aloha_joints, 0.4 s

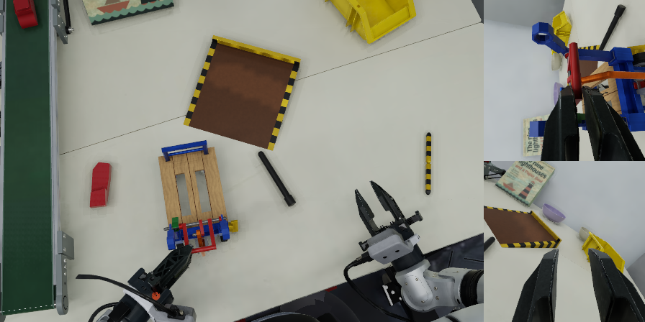R joints -6 -87 67 -18 9 -38 -72, 238 -230 131, 98 16 13, 7 -83 55, 23. L joints 1 48 3 -26 24 -39 -31, 239 68 140, 52 -84 -16, -23 4 -97, 7. Camera 78 37 947, 32 -11 -94, -33 -94 0
[0.017, 0.842, 0.059, -0.456, 0.412, -0.672, -0.543, 0.08, -0.108, -1.519, 1.173, -0.308, 0.160, -0.670, -1.250, 0.29]

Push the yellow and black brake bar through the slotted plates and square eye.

[0.017, 0.842, 0.059, -0.456, 0.412, -0.672, -0.543, 0.00, 0.036, -1.591, 1.152, -0.394, 0.484, -0.799, -1.178, 0.30]
